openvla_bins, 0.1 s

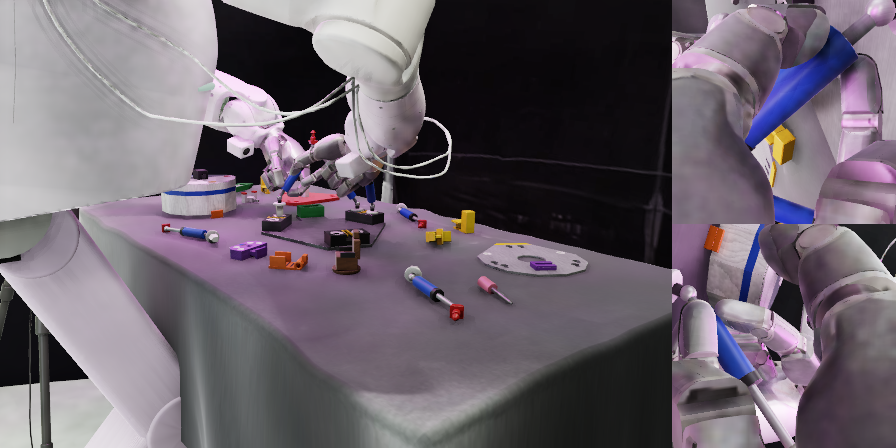R -63 -84 1073, -87 44 22, -39 -35 -85, 35, tips -52 -75 197, -49 -117 196, -27 -78 95, -8 -80 90, 11 -87 79. L -100 -72 1170, -7 66 -75, 57 64 51, 14, tips -46 84 190, -47 109 191, -30 81 94, -8 84 90, 10 90 79. Camera 267, 0 -98 -22

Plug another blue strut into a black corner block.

128 128 128 128 128 128 101 128 128 128 128 128 128 128 128 128 128 128 128 128 128 128 128 130 129 128 128 128 0 128 128 128 128 128 128 128 128 128 128 128 128 128 128 128
